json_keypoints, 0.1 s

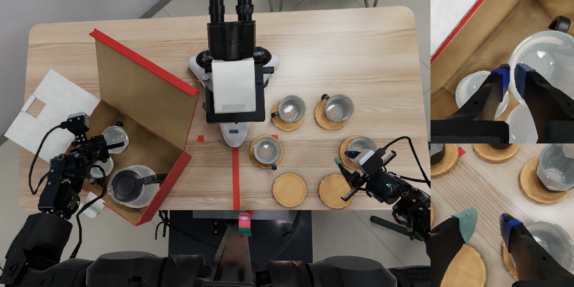R 224 -271 92, 58 52 -63, 67 -74 1, 24. L 264 366 99, 40 7 -91, 20 -98 2, 5. Camera 143 -4 926, 14 7 -99, 1 -100 -7
{"right": {"points": [154.8, -333.0, 167.7, 209.6, -254.3, 92.1, 239.4, -286.9, 92.7]}, "left": {"points": [215.7, 357.8, 208.2, 266.9, 353.2, 99.0, 261.6, 378.1, 98.5]}}

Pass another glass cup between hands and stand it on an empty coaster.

{"right": {"points": [153.6, -308.6, 186.5, 200.4, -225.6, 110.0, 234.1, -256.3, 110.9]}, "left": {"points": [219.4, 367.5, 239.0, 260.1, 354.9, 126.4, 258.3, 374.8, 125.3]}}
